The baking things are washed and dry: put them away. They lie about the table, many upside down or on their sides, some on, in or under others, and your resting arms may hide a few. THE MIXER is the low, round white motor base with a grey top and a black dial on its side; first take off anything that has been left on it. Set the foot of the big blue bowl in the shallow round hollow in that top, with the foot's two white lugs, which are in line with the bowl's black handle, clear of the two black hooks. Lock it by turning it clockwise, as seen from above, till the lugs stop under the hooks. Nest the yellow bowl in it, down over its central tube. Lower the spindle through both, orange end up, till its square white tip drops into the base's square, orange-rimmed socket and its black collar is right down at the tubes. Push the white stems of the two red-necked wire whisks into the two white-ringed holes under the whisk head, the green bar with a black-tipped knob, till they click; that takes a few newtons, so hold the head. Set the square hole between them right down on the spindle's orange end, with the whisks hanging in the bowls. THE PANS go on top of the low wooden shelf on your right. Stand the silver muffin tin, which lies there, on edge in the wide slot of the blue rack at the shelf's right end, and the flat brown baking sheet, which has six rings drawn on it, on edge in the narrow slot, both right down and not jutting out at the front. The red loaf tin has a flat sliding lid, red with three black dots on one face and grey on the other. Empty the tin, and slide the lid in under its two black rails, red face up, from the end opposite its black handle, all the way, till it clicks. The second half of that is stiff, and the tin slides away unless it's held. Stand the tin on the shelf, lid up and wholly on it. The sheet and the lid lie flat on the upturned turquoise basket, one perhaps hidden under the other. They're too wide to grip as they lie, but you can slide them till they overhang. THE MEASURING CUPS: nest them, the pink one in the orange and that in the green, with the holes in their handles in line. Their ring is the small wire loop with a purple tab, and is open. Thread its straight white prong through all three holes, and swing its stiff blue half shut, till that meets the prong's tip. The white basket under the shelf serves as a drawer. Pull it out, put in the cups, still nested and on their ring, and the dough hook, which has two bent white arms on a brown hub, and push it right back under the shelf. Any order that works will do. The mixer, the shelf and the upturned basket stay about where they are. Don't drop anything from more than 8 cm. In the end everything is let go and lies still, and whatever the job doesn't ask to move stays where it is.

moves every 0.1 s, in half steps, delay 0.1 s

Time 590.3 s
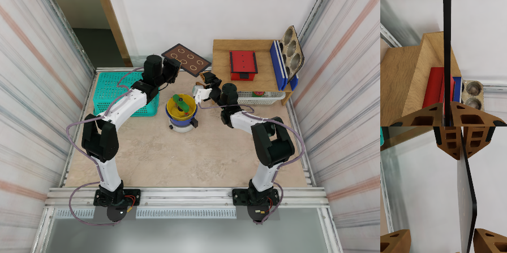C561 R507677412438498578529406521046 L487668425553527581527405514003

R507478500507502502500 L482522503493494508498
R506478501507504502500 L482518503493494508498
R506478501507504502500 L487514502495496506498
R505484504505504504500 L491508501
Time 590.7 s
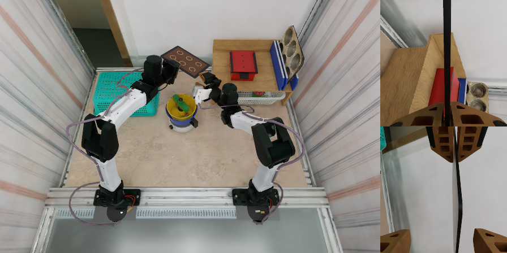C561 R507676411437498577528406521046 L485671425551531581529406518003

R506490505504504502500 L496500501
R504492505 L500496500
R502492503 L501492502
R502492503 L501492502
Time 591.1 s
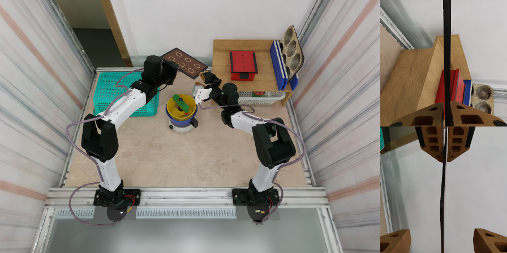C561 R507676411437497577529406520046 L484672425549533580530407519003

R502494503 L501492502
R502496503 L501492502
L501492502
L501494502
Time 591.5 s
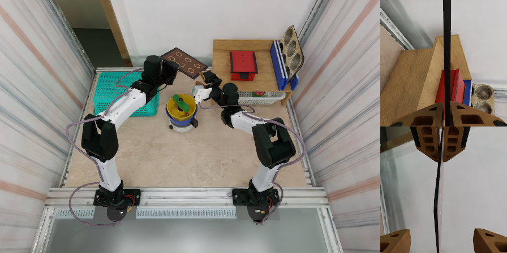C561 R507675411437496578529406519046 L484672425549533581531407519003

L501496502
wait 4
R496500505
R493500510
R489500513
R486500518
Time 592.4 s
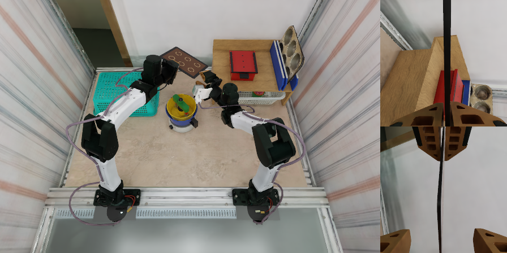C561 R507674412438495578530406518046 L484671425549532581530407519003

R485504521
R483514525
R481520524
R479522523
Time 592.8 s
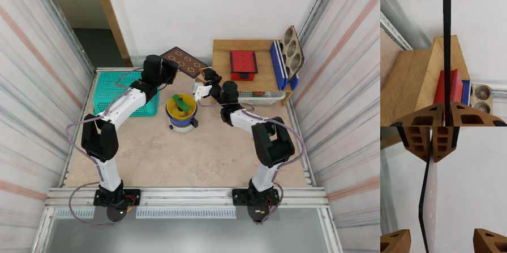C561 R507672414439493579531406516046 L484671425549532581530407519003

R478520521493498498500
R475520521493498498500
R475522521493498498500
R474528522492498496500
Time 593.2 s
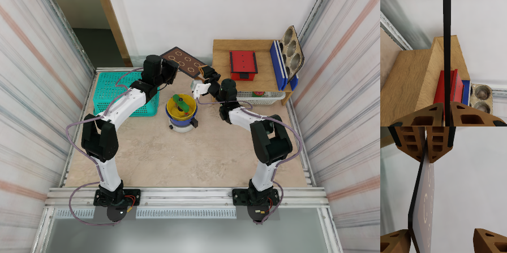C561 R505670416439491579531406514046 L484671425549532581530407519003

R477532517492498496500
R482532513490498497500
R484532509490498497500
R486528508492498496500
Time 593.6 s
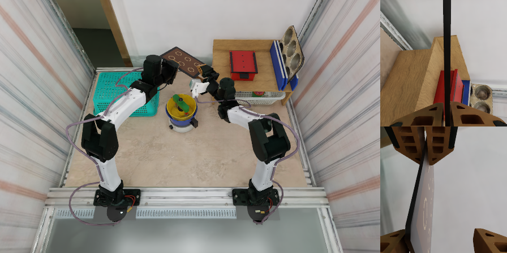C561 R504671417439491579531406514046 L484671425549532581530407518003

R486530508492498496500
R486528508492498496500
R488526507492498496500
R491520504493500498500
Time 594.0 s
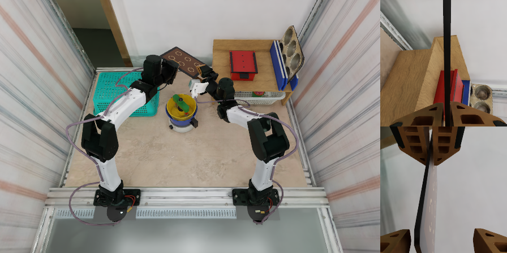C561 R503673418438493578531406516046 L484671425549532581530407518003

R497510502
R498504501
hold
hold
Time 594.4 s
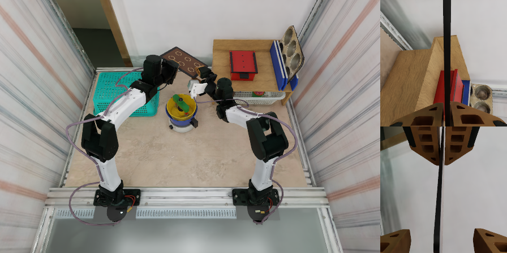C561 R502674418438495578530406518046 L484671425549532581530407518003

hold
R500500500500500500470
R500500500500500500470
R500500500500500500484
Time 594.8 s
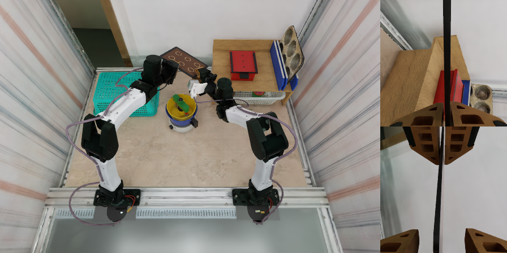C561 R503675418438495579530406518025 L484671425549532581530407518003

hold
hold
hold
R500500500500500500484
R500500500500500500484
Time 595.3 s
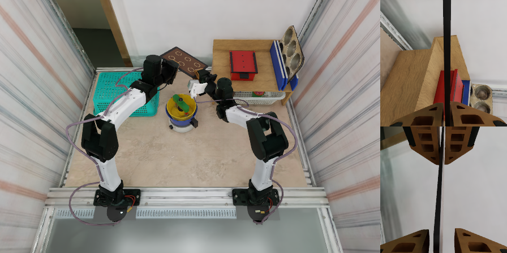C561 R503675418438496579530406518011 L484671425550532581530407518003

hold
hold
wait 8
L502502499500500500540
L502502499500500500540
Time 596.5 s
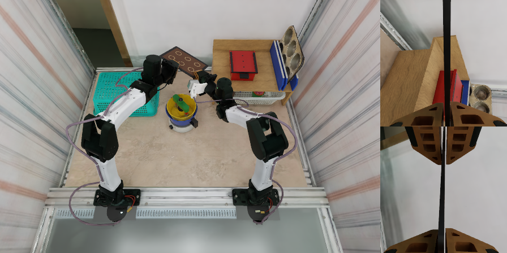C561 R502675418438496579530406518003 L484671425550532581530406518009

L502504499500500500534
R502494499 L500508497498500501509
R502492499 L500510497497500502505
R502492499 L500510497
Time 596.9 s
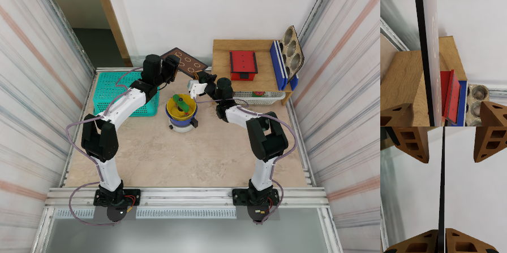C561 R502676418438497579529406519003 L484670426550530581529406517049

R502492499 L500510497
R502492499 L500510497
R502492499 L500510497
R502492499 L500510497
R502492499 L490504483
R502492499 L480500470
R502492499 L473494456
R502492499 L468490446
R500492500 L458484446
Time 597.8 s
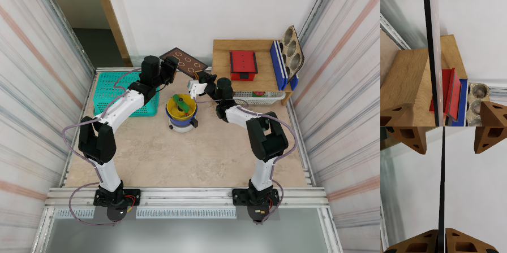C561 R502676418438497579529406519003 L483669422550530581530406517049

R499494498 L449486448
R499494498 L435488451
R502494499 L426488453494500502500
R500494500 L440496459494502502500
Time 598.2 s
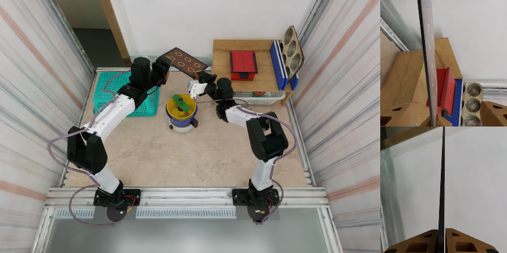C561 R502675418438497579530406519003 L474662415548528583529406515049

R523476501498504507499 L444508457491506509500
R546458501492508513499 L446520450487510517500
R554446500490510517499 L446530450485512521500
R570430498487514519499 L448538446484512526500
